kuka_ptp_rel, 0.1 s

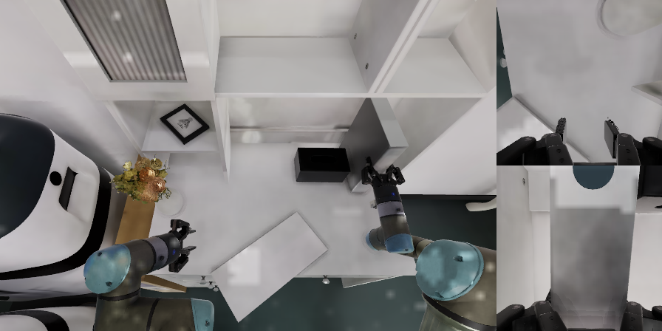R joints 75 -37 103 -251 -76 1, 776 -301 207, 100 0 9, 0 100 -1, 60. L joints 87 -98 128 -146 -106 88, 481 346 213, 40 -28 -87, 91 0 42, 45. Camera 303 175 951, 51 0 -86, 0 -100 0

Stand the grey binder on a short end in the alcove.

R: PTP_REL {A1 0.02, A2 0.12, A3 -0.03, A4 -0.08, A5 -0.02, A6 0.00}
R: GRIP(20.6)
L: GRIP(44.6)
